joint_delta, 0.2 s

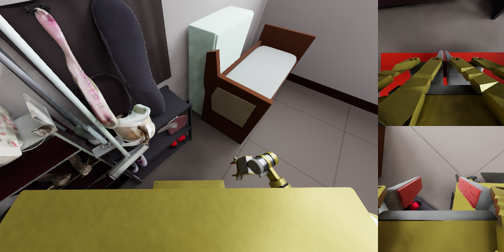R joints -111 93 -117 112 -6 -84 -65, 298 -298 -288, 13 16 -98, -99 3 -13, 70. L joints -47 -88 108 -61 -92 -31 45, -16 493 -521, 33 28 -90, 63 -78 -1, 0. Torso joints 11. Base. Camera 63 -2 597, 55 0 -83, -1 -100 0

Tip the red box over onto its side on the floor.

R500500500500500500500501 L498500500505504500494500 B500500500
